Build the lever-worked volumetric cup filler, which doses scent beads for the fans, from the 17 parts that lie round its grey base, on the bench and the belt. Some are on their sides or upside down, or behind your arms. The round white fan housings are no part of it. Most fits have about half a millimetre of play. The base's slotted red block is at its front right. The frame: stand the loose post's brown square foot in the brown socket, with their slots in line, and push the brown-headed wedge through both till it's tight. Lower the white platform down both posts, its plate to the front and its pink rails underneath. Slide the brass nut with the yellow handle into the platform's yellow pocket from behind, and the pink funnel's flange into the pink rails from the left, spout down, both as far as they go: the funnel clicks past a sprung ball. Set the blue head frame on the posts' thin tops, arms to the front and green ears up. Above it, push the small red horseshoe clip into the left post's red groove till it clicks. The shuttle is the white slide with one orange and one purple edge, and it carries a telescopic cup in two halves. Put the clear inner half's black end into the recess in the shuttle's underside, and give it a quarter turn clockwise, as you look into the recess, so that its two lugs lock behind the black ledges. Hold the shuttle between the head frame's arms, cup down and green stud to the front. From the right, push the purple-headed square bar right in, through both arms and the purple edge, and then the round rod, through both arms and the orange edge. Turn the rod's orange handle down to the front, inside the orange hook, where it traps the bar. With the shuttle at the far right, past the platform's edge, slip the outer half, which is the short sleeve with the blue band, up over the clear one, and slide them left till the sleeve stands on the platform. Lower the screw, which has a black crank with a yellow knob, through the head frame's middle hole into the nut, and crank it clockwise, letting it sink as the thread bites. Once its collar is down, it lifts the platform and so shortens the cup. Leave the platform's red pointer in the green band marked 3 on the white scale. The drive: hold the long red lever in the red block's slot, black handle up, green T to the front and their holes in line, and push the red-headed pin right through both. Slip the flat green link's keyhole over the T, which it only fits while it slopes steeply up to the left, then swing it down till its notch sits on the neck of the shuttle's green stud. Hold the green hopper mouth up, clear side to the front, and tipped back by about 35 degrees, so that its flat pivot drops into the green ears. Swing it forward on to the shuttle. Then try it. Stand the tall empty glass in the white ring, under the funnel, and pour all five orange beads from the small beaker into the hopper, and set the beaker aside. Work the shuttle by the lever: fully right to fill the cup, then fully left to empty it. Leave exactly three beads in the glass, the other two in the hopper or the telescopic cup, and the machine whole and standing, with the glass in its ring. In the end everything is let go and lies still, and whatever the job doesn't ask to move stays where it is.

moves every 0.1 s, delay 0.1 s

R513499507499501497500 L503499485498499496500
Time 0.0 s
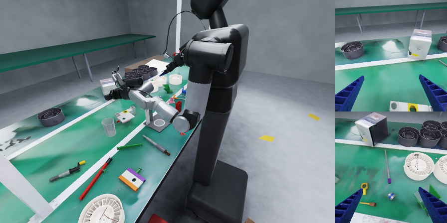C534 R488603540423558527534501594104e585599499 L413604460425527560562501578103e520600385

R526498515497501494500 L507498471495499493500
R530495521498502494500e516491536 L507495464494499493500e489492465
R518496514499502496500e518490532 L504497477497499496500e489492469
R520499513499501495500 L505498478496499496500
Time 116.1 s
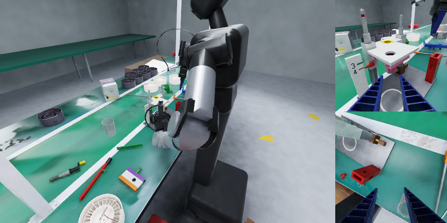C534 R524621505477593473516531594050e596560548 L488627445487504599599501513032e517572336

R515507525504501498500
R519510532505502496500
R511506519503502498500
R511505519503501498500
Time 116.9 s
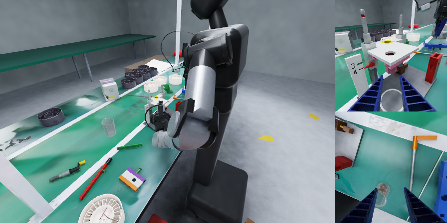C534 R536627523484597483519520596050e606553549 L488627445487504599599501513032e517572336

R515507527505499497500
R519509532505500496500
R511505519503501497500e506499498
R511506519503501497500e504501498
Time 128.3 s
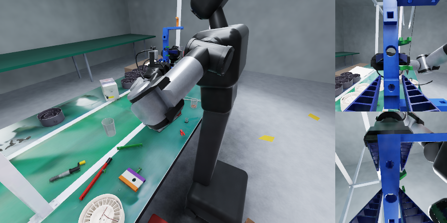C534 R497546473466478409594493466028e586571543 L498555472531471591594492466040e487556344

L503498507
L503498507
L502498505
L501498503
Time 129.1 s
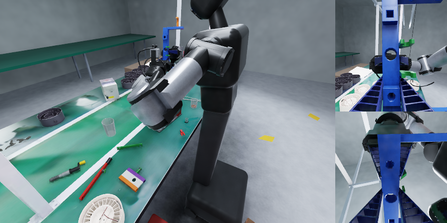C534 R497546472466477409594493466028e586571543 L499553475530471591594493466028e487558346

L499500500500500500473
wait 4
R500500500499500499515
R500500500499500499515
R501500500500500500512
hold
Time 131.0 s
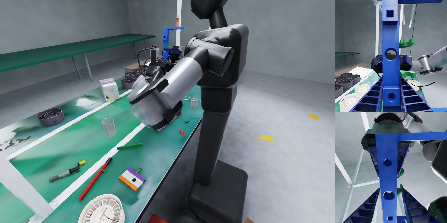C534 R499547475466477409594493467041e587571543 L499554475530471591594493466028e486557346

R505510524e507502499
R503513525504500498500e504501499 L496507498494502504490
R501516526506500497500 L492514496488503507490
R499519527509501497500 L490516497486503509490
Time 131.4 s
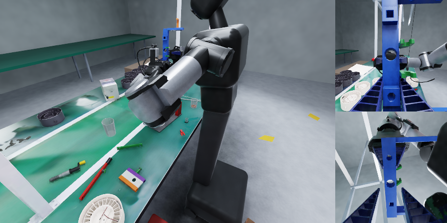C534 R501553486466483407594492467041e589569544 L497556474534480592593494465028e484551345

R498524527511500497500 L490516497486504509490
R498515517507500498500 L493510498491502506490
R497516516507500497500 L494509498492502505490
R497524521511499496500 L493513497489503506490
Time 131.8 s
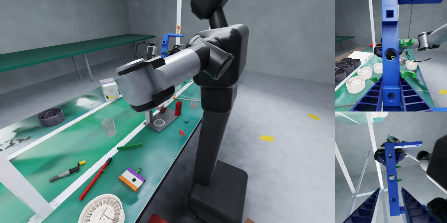C534 R501560494466495406594493466041e588565546 L495561473538497592592497461028e480540346

R496519520509500497500 L492509498491502506490
R496519519509500497500 L493509498491502506490
R496525522512499495500 L492513497489503507490
R496519519510500496500 L491509498491502506490
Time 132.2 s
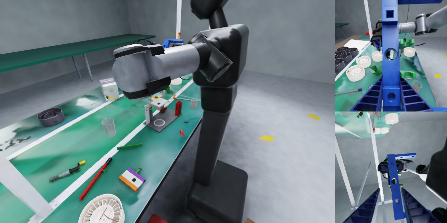C534 R500569502467512406594493467041e584561548 L492566472542514590591499458028e478532348

R496519519510500497500 L491509498491502506490
R497525522512499496500 L491512496489503507490
R496519519509500497500 L492509497491502506490
R497508509504500498500 L491510498490502507490
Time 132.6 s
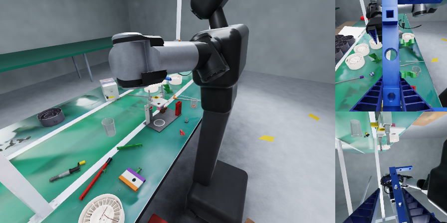C534 R499578510469528409594494466041e579557550 L489570470544531585589501454028e476526351

R499502502 L489515496487503508490
L487514497486504509490
L488514497486504509490
L488513497487504510490
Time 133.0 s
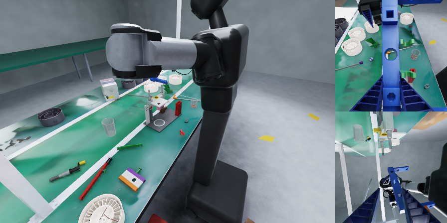C534 R499580512470531410594494466041e578556550 L486577468543552574586501449028e473522356

L488514497486504509490
L488514497486504509490
L488514497487504509490
L489514497488503508490
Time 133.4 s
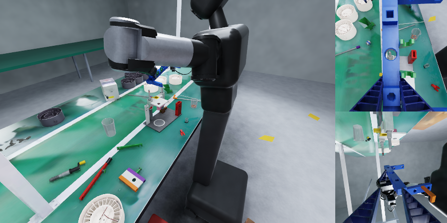C534 R499580512470531410594493466041e578556550 L481584466539572558582501443028e470519364

L490515498488502508490
L492514499491502506490
L495512500494502504490
L495511499496501503490
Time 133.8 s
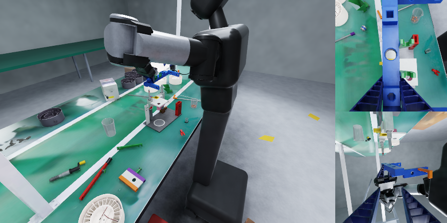C534 R499580512470531410594493466041e578556550 L478591464533584543580500439028e467518372

Re502495502 L497505500
Re502494502 L497505501
L498506501499500501490
L499507500
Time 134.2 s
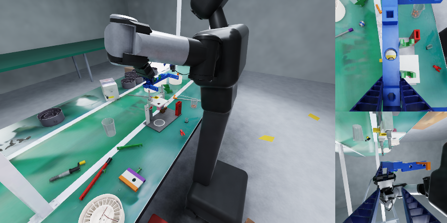C534 R499580511470530409594493467041e578555550 L477593464532585541579500439028e467518374

L499506501
L498507501499500500490
L498507500
L498505500
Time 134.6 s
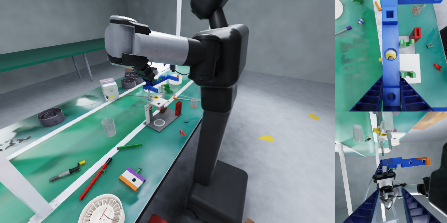C534 R499580511470530410594493466041e578555550 L477595464532586540579500438028e466519375

L499502501
hold
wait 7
L500504500499500501490
L500507499
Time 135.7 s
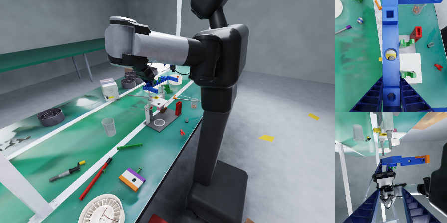C534 R499580512470530410594493466041e578555550 L476596464531586540579500439028e466519375

L501505500
L501505500
L501506500
L501506499
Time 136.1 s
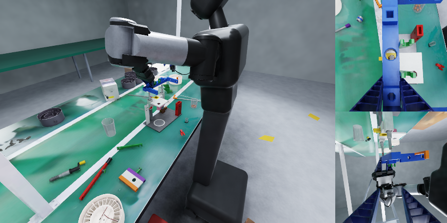C534 R499580512470530410594493466041e578555550 L476598464531587539579500439028e466520376

L501506499
L501506499
L501505500
L501505500
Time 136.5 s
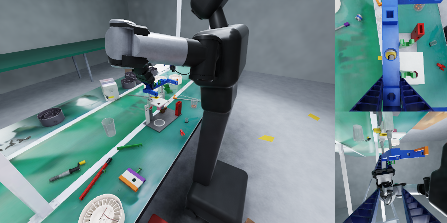C534 R499580512470530410594493466041e578555550 L476601464531587539579500439028e466521376

L501505500
L501506500
L501507500
L501505500
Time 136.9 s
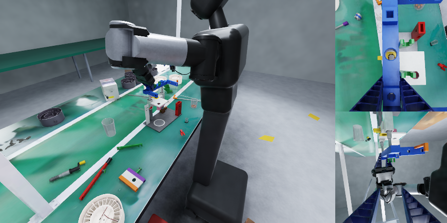C534 R499580512470530410594493466041e578555550 L476603464530587539579500439028e465522376

L501505500
L501507500
L501506500
L501506500
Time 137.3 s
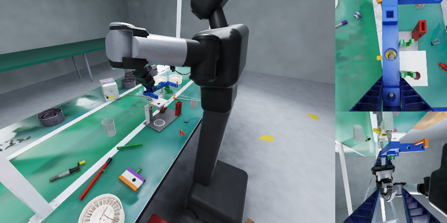C534 R499580512470530410594493466041e578555550 L476605464530587539579500439028e465523376

L499507499
L500506499
L500506499
L500507499
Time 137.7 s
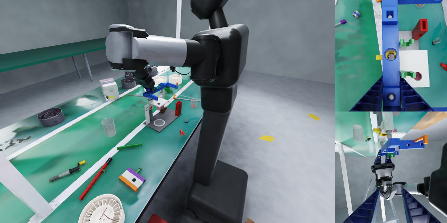C534 R499580512470530410594493466041e578555550 L476608464531587539579500438028e465524377

L499506499
L499505499
L499505499
L499505499
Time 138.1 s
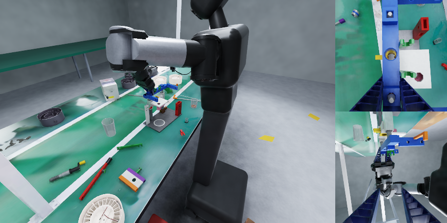C534 R499580512470530410594493466041e578555550 L476610464531587539579500438028e465525377

L499504499
L499503499
hold
hold
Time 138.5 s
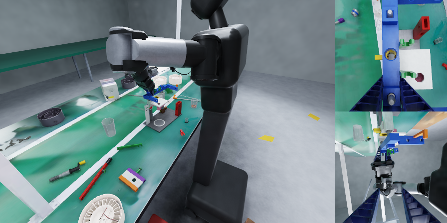C534 R499580512470530410594493466041e578555550 L476611464531586540579500439028e465526377

hold
hold
L500500500
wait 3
L500500500500500500514
L500500500500500500509
L500500500500500500507
hold
hold
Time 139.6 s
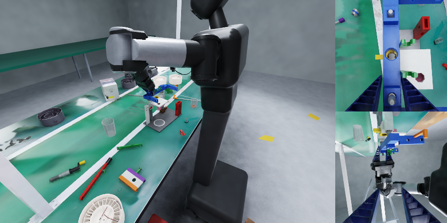C534 R499580512470530410594493466041e578555550 L476611464531587540579500439037e465525377

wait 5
L498490495
L495479491500501500500
L495471491501504501500
L498468492501506501500
L502466492500509501500
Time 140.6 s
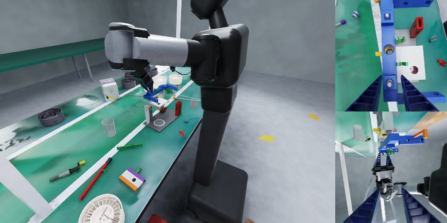C534 R499580512470530410594493466041e578555550 L475603460532586538577500436037e466522374

L505464493500511502500
L508466493501514502500
L512468493501517502500
L513474494501517502500
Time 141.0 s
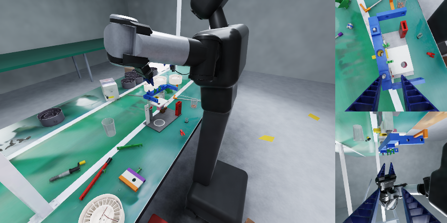C534 R499580512470530410594493466041e578555550 L479587456538587530560501420037e467517373

L513478495501517502500
L514485493501518502500
L514488494501518502500
L516492493500518502500e501490508
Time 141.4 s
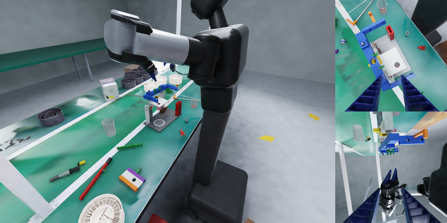C534 R499580512470530410594493466041e578555550 L484581454542588522540504409037e467515375

L516495493500519502500e501488509
L515499491500519502500
L515501492500518502500
L516504492500518502500
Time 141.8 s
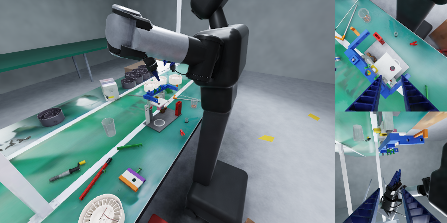C534 R499580512470530410594493466041e578555550 L491580450544589509510505401037e467512379

L515506492501519502500
L515508492501519502500e501492510
L515510492500518502500e502490511
L515513491500518502500
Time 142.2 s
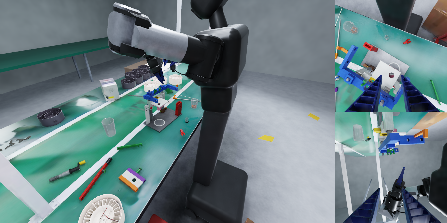C534 R499580512470530410594493466041e578555550 L497583447543590499486506401037e467512382

L515516492500519502500
L516519492500518502500
L516520491500518502500e500497515
L516523491500519501500e501496517
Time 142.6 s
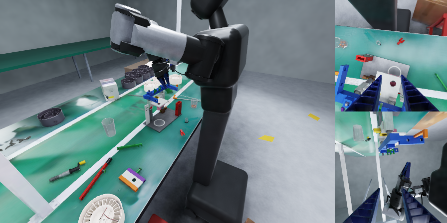C534 R499580512470530410594493466041e578555550 L503590444539592489460506409037e466512388

L514525491500519502500
L514528491500518502500
L516530491500518502500
L515531491499517501500
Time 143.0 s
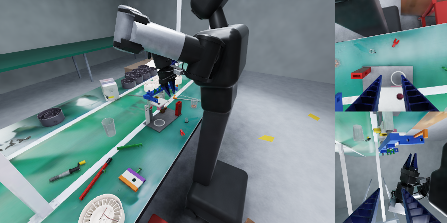C534 R499580512470530410594493466041e578555550 L508602441531593480436505423037e466513396

L515532491499517501500
L510522493500511501500e502504518
L509522493500510500500e502504517
L508529495500512501500
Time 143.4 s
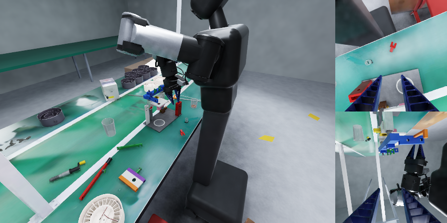C534 R499580512470530410594493466041e578555550 L513613438525593474422503438037e466518405

L510528494499511501500
L509528494499510501500
L508532494500510501500
L508531494500508500500e501529511
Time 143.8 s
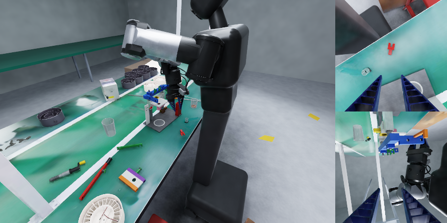C534 R499580512470530410594493466041e578555550 L517626436518594471412502452037e467525413

L507529494499507500500e501532507
L507527495499506500500
L505523496500505501500
L503517497500503501500
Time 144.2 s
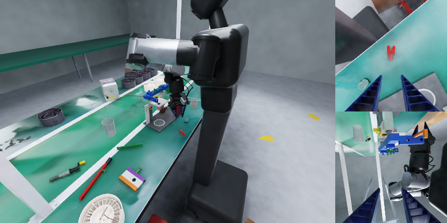C534 R499580512470530410594493466041e578555550 L519639434513594469407501463037e468537417

L503514497499502500500e501521496
L502512498500502500500e500522494
L503510498
L501508498500502500500
